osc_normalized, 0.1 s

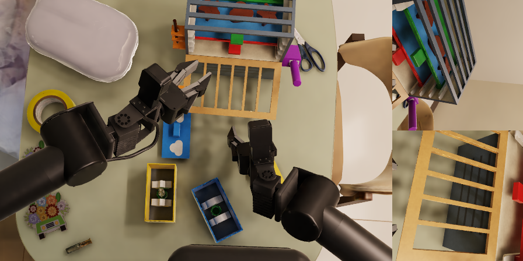R 412 -62 93, 75 14 -65, 18 -98 0, 56. L 486 58 271, 70 -63 -34, -66 -75 4, 30. Camera 163 45 1168, 22 1 -97, 5 -100 0

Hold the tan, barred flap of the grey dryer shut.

[0.026, 0.028, -0.045, -0.018, 0.005, -0.087, -0.05, 0.010, 0.016, 0.011, -0.014, -0.002, -0.096, 0.43]
